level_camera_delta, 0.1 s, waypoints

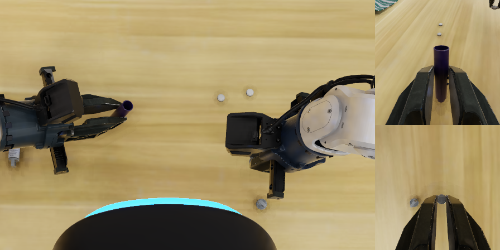R 87 783 205, -37 93 3, 8 0 100, 8. L -70 782 257, 87 42 26, 27 3 -96, 13. Camera 842, 1 95 30, 100 -1 0

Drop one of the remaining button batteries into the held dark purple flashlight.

R482455506498500499496 L502495499504497480487
